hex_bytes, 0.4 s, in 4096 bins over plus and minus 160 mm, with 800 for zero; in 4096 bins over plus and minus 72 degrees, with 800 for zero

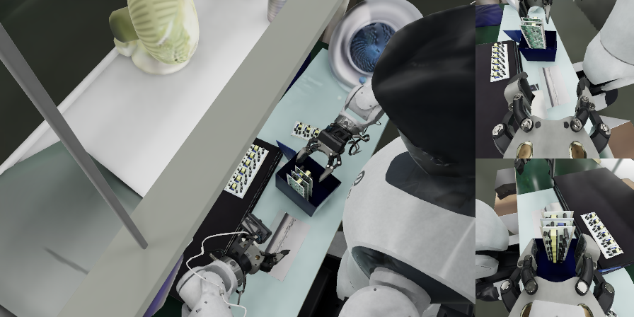R 200 1020 515, -65 39 -65, -71 0 71, 77. L 88 1005 314, 67 39 63, 70 -6 -71, 88. Camera 1187, 0 88 48, 100 0 0

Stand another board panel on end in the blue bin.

7F98007C97FE7F37FC55C80080080080080080044E
